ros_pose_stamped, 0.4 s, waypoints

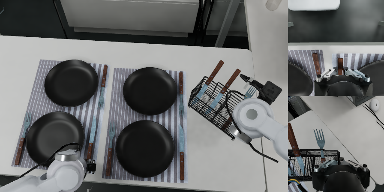R 550 -276 174, 35 -26 -90, -59 -81 0, 3. L 398 252 17, 41 0 -91, -2 100 -1, 14. Camera 147 31 1102, 43 4 -90, 9 -100 0
right_pose: {position: {x: 0.5496, y: -0.2762, z: 0.1741}, orientation: {x: 0.928, y: -0.300, z: 0.211, w: 0.070}}
right_gripper: {position: 0.0031}
left_pose: {position: {x: 0.3984, y: 0.2518, z: 0.0169}, orientation: {x: -0.013, y: 0.978, z: -0.002, w: 0.208}}
left_gripper: {position: 0.0143}

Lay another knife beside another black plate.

right_pose: {position: {x: 0.5501, y: -0.2763, z: 0.1745}, orientation: {x: 0.928, y: -0.300, z: 0.211, w: 0.070}}
right_gripper: {position: 0.0000}
left_pose: {position: {x: 0.3989, y: 0.2516, z: 0.0147}, orientation: {x: -0.013, y: 0.978, z: -0.001, w: 0.208}}
left_gripper: {position: 0.0266}
